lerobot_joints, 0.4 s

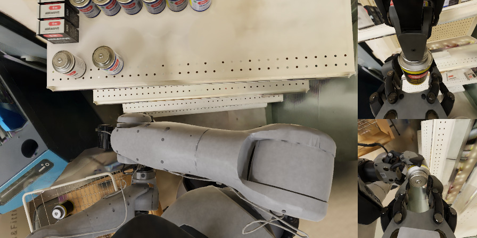R joints -95 87 121 -113 68 -3 46, 357 -79 -30, 21 7 -98, 71 -69 10, 43. L joints 157 80 -128 -125 -41 48 73, 369 -80 -79, 69 -72 1, -71 -68 -17, 67. Camera 204 -217 715, 13 5 -99, -70 -70 -13
{"right_j1.pos": -95.4, "right_j2.pos": 87.5, "right_j3.pos": 120.7, "right_j4.pos": -113.3, "right_j5.pos": 67.8, "right_j6.pos": -2.8, "right_j7.pos": 45.6, "right_grip.pos": 36, "left_j1.pos": 156.7, "left_j2.pos": 80.1, "left_j3.pos": -127.6, "left_j4.pos": -124.7, "left_j5.pos": -40.8, "left_j6.pos": 48.3, "left_j7.pos": 73.0, "left_grip.pos": 56}

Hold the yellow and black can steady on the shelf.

{"right_j1.pos": -93.8, "right_j2.pos": 90.2, "right_j3.pos": 119.3, "right_j4.pos": -113.2, "right_j5.pos": 93.7, "right_j6.pos": 18.6, "right_j7.pos": 42.3, "right_grip.pos": 0, "left_j1.pos": 156.8, "left_j2.pos": 80.0, "left_j3.pos": -127.5, "left_j4.pos": -124.6, "left_j5.pos": -40.5, "left_j6.pos": 48.3, "left_j7.pos": 73.4, "left_grip.pos": 22}
